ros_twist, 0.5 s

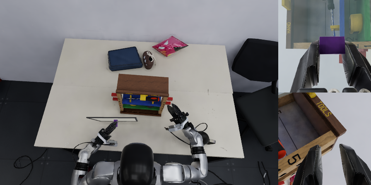R 302 -153 247, 64 62 46, -10 -53 84, 26. L 234 122 151, 73 -66 18, 22 -3 -98, 26. Camera -18 10 1096, 42 -1 -91, 3 -100 2

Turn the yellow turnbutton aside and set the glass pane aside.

right_twist: {linear: {x: -0.004, y: -0.016, z: -0.012}, angular: {x: 0.18, y: 0.33, z: 0.01}}
right_gripper: {position: 0.026}
left_twist: {linear: {x: -0.017, y: 0.119, z: -0.001}, angular: {x: -0.06, y: 0.09, z: 0.19}}
left_gripper: {position: 0.000}
